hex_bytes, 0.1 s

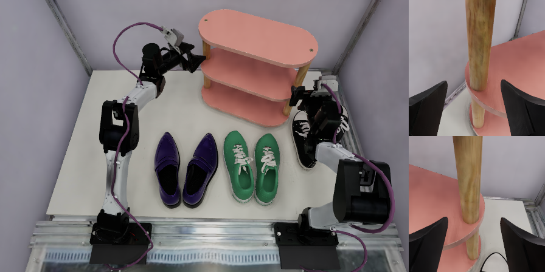R 330 710 606, -3 -8 100, 100 0 3, 71. L -43 708 789, 80 -10 59, 59 -1 -81, 71. Camera 947, -2 86 51, 100 2 0

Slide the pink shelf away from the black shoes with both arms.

7F77FD85D8047F67FF3757FD8158637F47FD80437A
